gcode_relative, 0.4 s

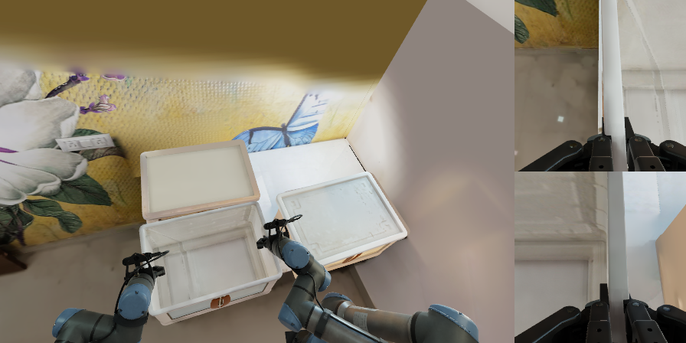R 404 -221 257, 53 11 -84, 22 -98 0, 12. L 301 236 256, 52 11 -84, 22 -98 1, 11. Camera -12 3 1342, 56 -16 -81, -9 -99 13

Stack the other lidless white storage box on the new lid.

T1 G91 G1 X-10.6 Y-2.5 Z34.4 A0.0 B0.0 C0.0 S0.2
T2 G91 G1 X-9.0 Y-2.3 Z34.5 A0.0 B0.0 C0.0 S0.0
